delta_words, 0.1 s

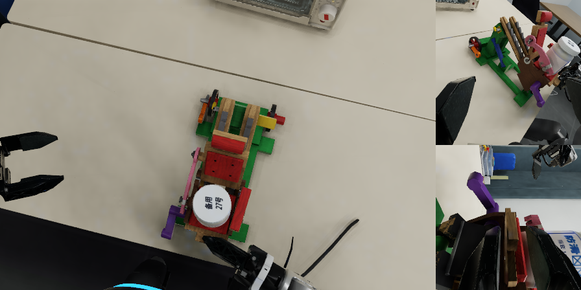R -15 700 25, -86 -1 50, 1 -100 -1, 21. L -241 589 139, 93 25 27, 36 -46 -81, 81. Camera 808, 0 97 26, 100 0 0

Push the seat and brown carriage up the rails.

R left 7 down 2 away 5 tipright 1 close 1 L tipaway 0 open 1
